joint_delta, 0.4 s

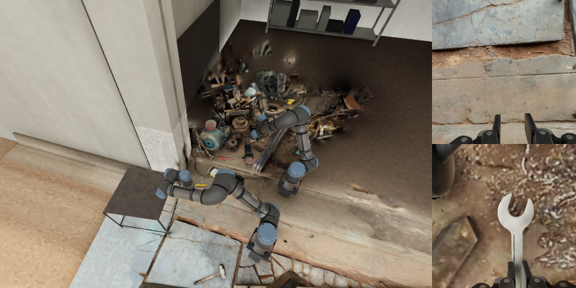R joints -115 -123 -111 -36 90 -61, 452 -636 235, -1 -1 -100, 59 -81 0, 12. L joints -79 -144 -56 -256 -90 -270, 603 262 327, -9 -2 -100, 98 19 -9, 29. Camera 35 817 1882, 34 -55 -76, -85 -53 0

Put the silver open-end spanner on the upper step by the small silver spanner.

R509536518462497492488 L500500500500500500501
